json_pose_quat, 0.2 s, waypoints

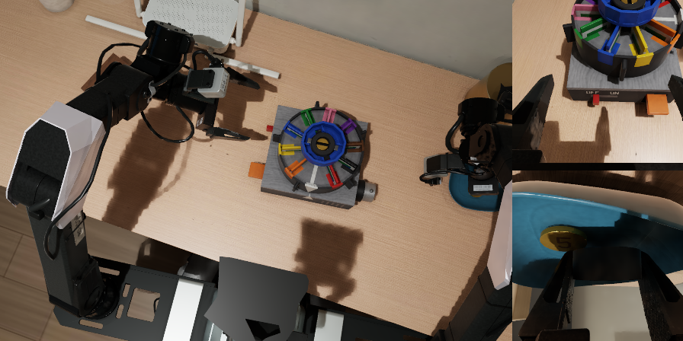R 391 -392 23, 8 -48 -87, 99 15 1, 47. L 373 96 160, 5 -91 -41, -100 -4 -2, 94. Camera 99 21 929, 22 5 -98, 21 -98 0
{"right": {"position": [0.391, -0.392, 0.023], "rotation": [0.195, 0.634, 0.731, -0.160], "gripper": 0.047}, "left": {"position": [0.373, 0.096, 0.160], "rotation": [0.370, 0.601, -0.586, 0.399], "gripper": 0.094}}

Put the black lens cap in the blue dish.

{"right": {"position": [0.391, -0.393, 0.022], "rotation": [0.198, 0.633, 0.730, -0.163], "gripper": 0.060}, "left": {"position": [0.375, 0.096, 0.146], "rotation": [0.363, 0.610, -0.591, 0.385], "gripper": 0.052}}
